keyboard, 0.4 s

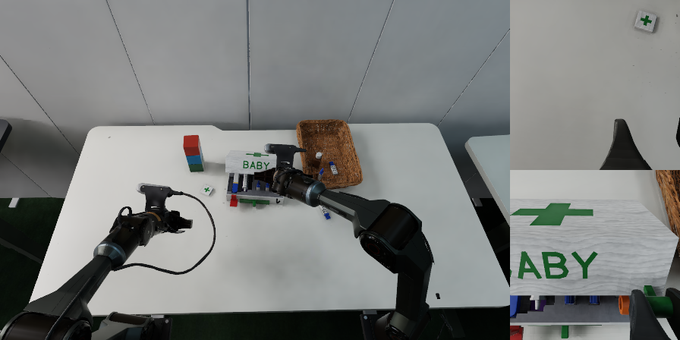R 91 810 513, 4 80 60, 100 0 -7, 18. L -231 803 368, 7 85 52, 99 0 -13, 40. Camera 963, 1 84 55, 100 -1 0

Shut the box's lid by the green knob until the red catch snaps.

R> a2 f35 s22 k2 x15
